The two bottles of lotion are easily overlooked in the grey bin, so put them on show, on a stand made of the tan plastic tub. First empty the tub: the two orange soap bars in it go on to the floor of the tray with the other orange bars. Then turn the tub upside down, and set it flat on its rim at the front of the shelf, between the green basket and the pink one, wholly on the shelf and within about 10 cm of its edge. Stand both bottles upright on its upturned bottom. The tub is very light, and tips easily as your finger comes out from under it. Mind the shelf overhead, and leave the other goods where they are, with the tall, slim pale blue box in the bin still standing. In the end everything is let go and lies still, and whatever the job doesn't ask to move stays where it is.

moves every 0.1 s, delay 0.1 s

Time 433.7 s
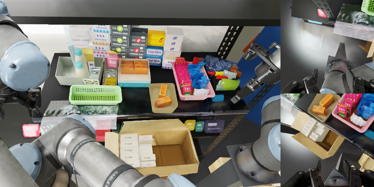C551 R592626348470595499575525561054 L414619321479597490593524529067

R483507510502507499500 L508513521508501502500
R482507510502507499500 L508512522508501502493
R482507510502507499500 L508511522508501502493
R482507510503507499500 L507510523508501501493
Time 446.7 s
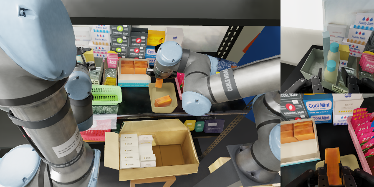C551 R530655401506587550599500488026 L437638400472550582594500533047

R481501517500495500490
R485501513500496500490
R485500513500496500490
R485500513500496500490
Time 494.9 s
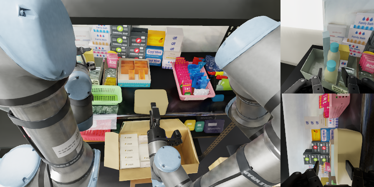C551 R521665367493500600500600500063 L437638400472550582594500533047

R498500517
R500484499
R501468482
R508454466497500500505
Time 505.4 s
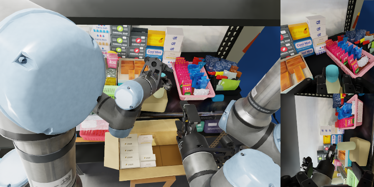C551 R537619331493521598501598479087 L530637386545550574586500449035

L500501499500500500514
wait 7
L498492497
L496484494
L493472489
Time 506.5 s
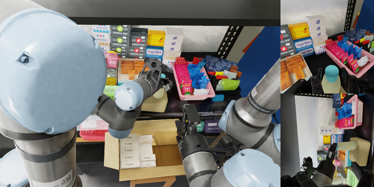C551 R537619331493521598501598479087 L530636385545550574586500449049

L490462485
L492468487
L494477490
L496486494
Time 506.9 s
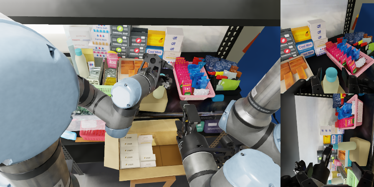C551 R537619331493521598501598479087 L528629382545550574586500449049

L498493497
L499496498
L499498499
hold
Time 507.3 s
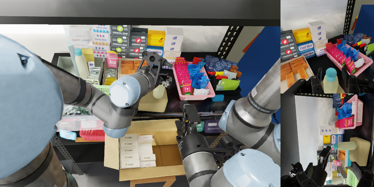C551 R537619331493521598501598479087 L528628381545550574586500449049

hold
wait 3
L490501510500496501500
L461504533501484501500
L417508562503468501500
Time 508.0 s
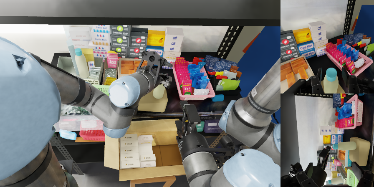C551 R537619331493521598501598479087 L524628384541550576588500453049

L366511585505450500500
L381508572504456500500
L408506551503467500500
L383506548505460500500
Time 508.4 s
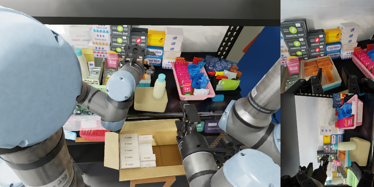C551 R537619331493521598501598479087 L500630401514547587599501483049

L351506544507450500500
L370505536506457500500
L351504526508451501500
L391502514506464501500
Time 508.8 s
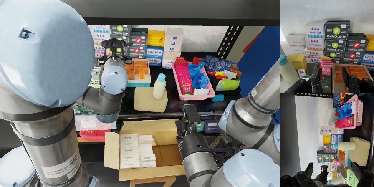C551 R537619331493521598501598479087 L470631411483543589598501519049

L389501506506463501500
L409500500505470501500
L433500498504478501500
L457500498503486501500
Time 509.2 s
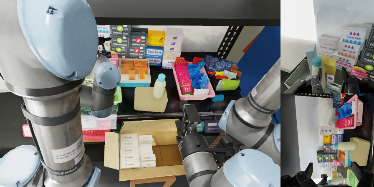C551 R537619331493521598501598479087 L445631413458539582589500546049

L477501498501492500500
L489501499501496500500
L495501499
L497501500
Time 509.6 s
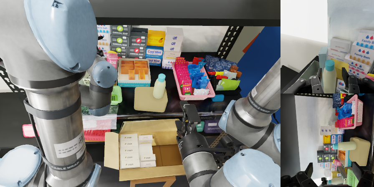C551 R537619331493521598501598479087 L439631413452537580586500551049

hold
hold
hold
hold
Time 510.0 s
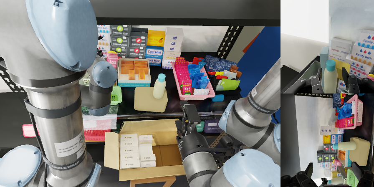C551 R537619331493521598501598479087 L439631413452537579586500552049

hold
L499504504
L497507508
L494510513
L493512516
L491513517
L492513517
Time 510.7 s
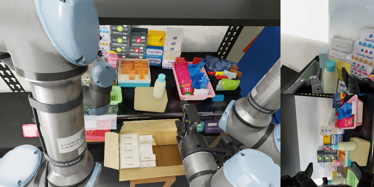C551 R537619331493521598501598479087 L437634416452537579586500552049

L491512517
L490511518
L489510518
L489510519
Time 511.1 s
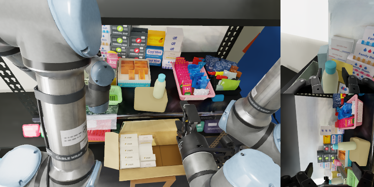C551 R537619331493521598501598479087 L435637420452537579586500552049

L490509518
L491508516
L492507514
L494504510500500500460
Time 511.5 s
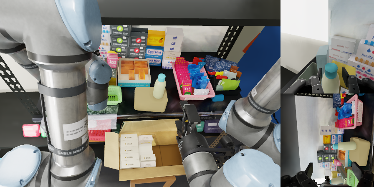C551 R537619331493521598501598479087 L433639424452537579586500552049

L496503506500500500460
L498501504500500500460
L499500502
L500500501500500500466
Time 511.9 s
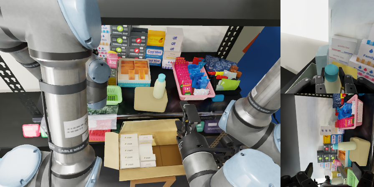C551 R537619331493521598501598479087 L432640425452537579586500552030

L500500501500500500471
L500500501500500500471
L500500501500500500471
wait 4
L501496498
L502493496
L503470494
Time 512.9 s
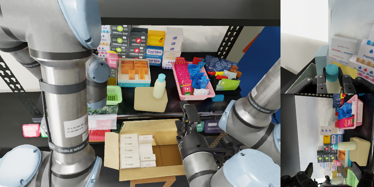C551 R537619331493521598501598479087 L432640426452538579586500552030

L504448492
L504428493
L503416494
L502431496
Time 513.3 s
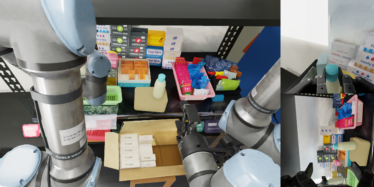C551 R537619331493521598501598479087 L433628424452538579586500552030

L501451497
L500471497
L500485498
L500492499
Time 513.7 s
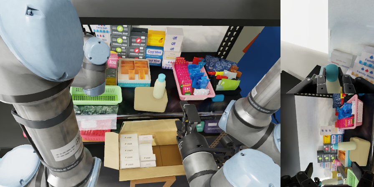C551 R537619331493521598501598479087 L433616424452538579586500552030

L500495499
L500497500
hold
hold
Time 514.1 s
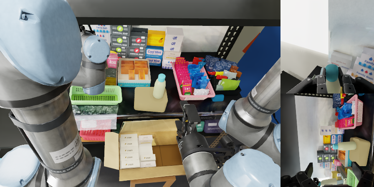C551 R537619331493521598501598479087 L433615423452538579586500552030

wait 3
L507501499499503500490
L525503498499509500490
L552505494498519499490
L584505487497531499490
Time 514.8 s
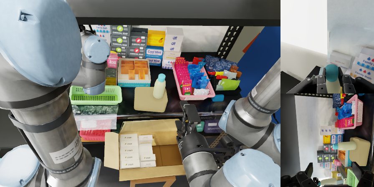C551 R537619331493521598501598479087 L436615423455538581588500548030

L614505476497542499490
L638504461498551499490
L613503464499541499490
L621501450500545500490
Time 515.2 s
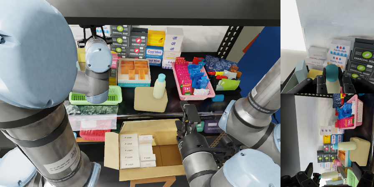C551 R537619331493521598501598479087 L464617418486540591599499515030

L623499436501547500490
L597498445501538500490
L600497434501540500490
L593496428502539500490
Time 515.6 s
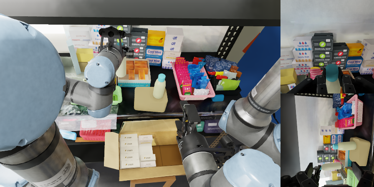C551 R537619331493521598501598479087 L490616404518540590598499481030

L586495427503537500490
L569496437503531500490
L546497455502521500490
L527498472501513500490
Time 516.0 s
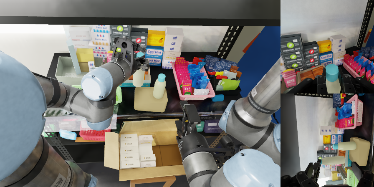C551 R537619331493521598501598479087 L509615388543538582589500454030

L514499484500507500490
L506500492500503500490
L503500496
L501501497
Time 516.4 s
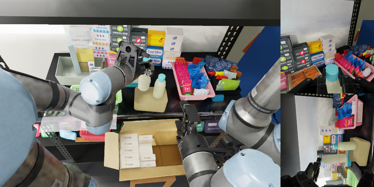C551 R537619331493521598501598479087 L512615385547537580586500449030

hold
hold
hold
hold
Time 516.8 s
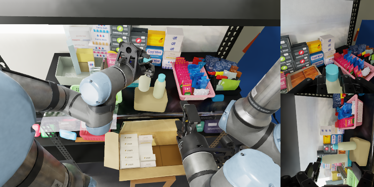C551 R537619331493521598501598479087 L512615384548538580586500449029

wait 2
L500506501
L500512501
L500517501
L500522500
L500524500
L500525500
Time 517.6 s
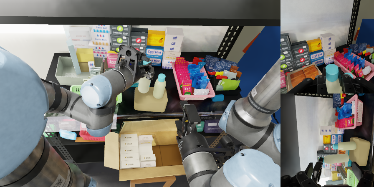C551 R537619331493521598501598479087 L512619384548537580586500449029

L500525500
L500519500
L500517500
L500515500
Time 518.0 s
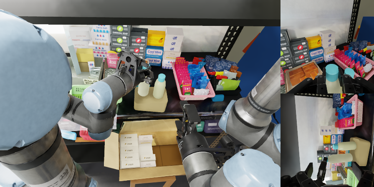C551 R537619331493521598501598479087 L512625384548537580586500449029

L500513500
L500511500
L500507500500500500519
L500505500500500500519
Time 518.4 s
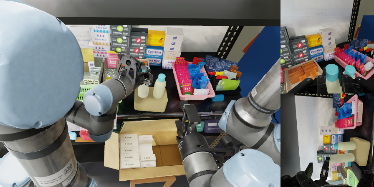C551 R537619331493521598501598479087 L512627384548537580586500449029

L500503500500500500519
L500502500500500500519
L500501500500500500514
hold
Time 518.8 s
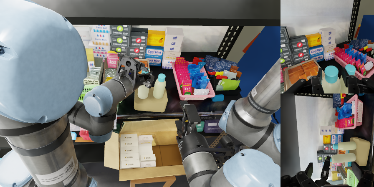C551 R537619331493521598501598479087 L512628384548537580586500449048

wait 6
L498492497
L496484493
L490472483
L485463474
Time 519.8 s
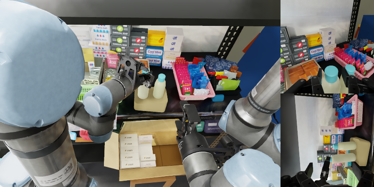C551 R537619331493521598501598479087 L512626383547537580586500449048

L484451461500500500540
L484442451500500500540
L488453459500500500540
L492467469500500500540
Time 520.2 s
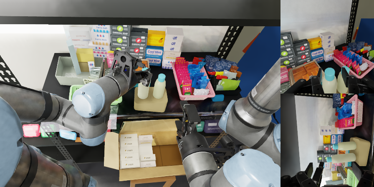C551 R537619331493521598501598479087 L508614374547538580586500449062

L495482481500500500527
L498491490500500500513
L499496495
L499498498
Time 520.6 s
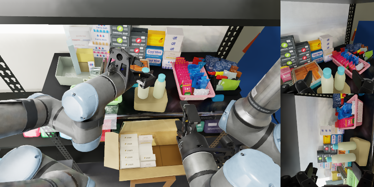C551 R537619331493521598501598479087 L507610370547538580586500449088

hold
hold
hold
hold
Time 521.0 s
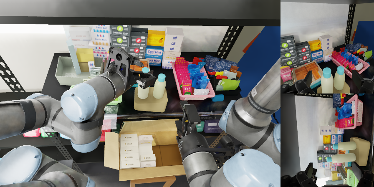C551 R537619331493521598501598479087 L506609370548537580586500449088

hold
hold
hold
hold
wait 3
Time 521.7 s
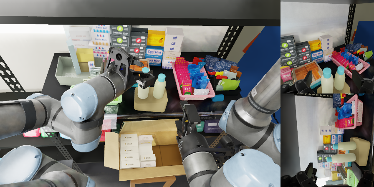C551 R537619331493521598501598479087 L507609370547537580586500449088

hold
hold
hold
hold
